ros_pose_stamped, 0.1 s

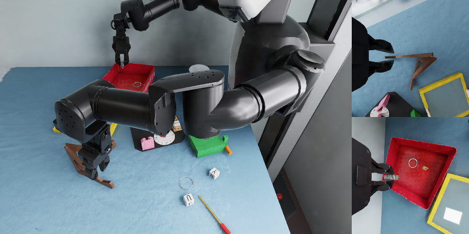R 597 -378 113, 16 -22 -96, 98 18 12, 14. L 573 286 75, 19 -11 -98, -49 -87 0, 24. Camera 315 703 724, -1 -73 -68, -100 1 0
right_pose: {position: {x: 0.5972, y: -0.3776, z: 0.1129}, orientation: {x: 0.638, y: 0.758, z: -0.033, w: 0.132}}
right_gripper: {position: 0.0141}
left_pose: {position: {x: 0.5731, y: 0.2856, z: 0.0751}, orientation: {x: 0.962, y: -0.251, z: 0.107, w: 0.027}}
left_gripper: {position: 0.0243}

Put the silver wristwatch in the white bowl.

right_pose: {position: {x: 0.5925, y: -0.3582, z: 0.1206}, orientation: {x: 0.643, y: 0.755, z: -0.018, w: 0.125}}
right_gripper: {position: 0.0000}
left_pose: {position: {x: 0.5734, y: 0.2857, z: 0.0750}, orientation: {x: 0.962, y: -0.251, z: 0.107, w: 0.027}}
left_gripper: {position: 0.0245}
